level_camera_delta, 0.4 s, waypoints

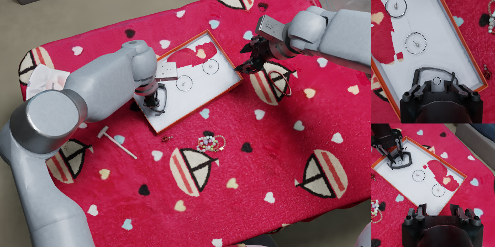R 143 1166 463, -42 90 14, 32 0 95, 51. L -85 1284 385, 10 99 1, 10 0 -100, 27. Camera 1302, 0 97 24, 100 0 0

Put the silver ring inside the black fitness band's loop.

R500500500500500500499 L499479501500500500503
